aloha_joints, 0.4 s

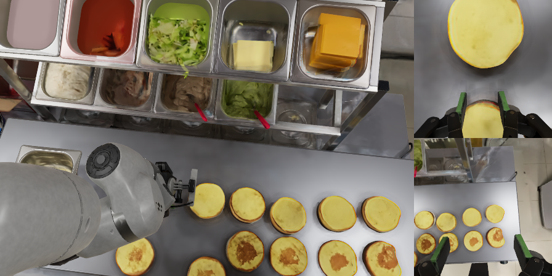R joints -4 -63 -7 -160 -4 127 -5, 351 -367 394, 49 -2 -87, -1 -100 2, 91. L joints -9 12 -18 -152 -53 172 114, 396 118 24, 9 -25 -96, -100 -5 -8, 50. Camera 180 -2 926, 40 4 -92, 11 -99 0
[-0.164, 0.215, -0.322, -2.650, -0.919, 2.994, 1.993, 0.55, -0.062, -1.100, -0.124, -2.799, -0.071, 2.217, -0.087, 1.00]

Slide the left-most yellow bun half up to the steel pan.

[-0.072, 0.174, -0.313, -2.692, -0.973, 2.959, 2.138, 0.55, -0.062, -1.100, -0.124, -2.799, -0.071, 2.217, -0.087, 1.00]
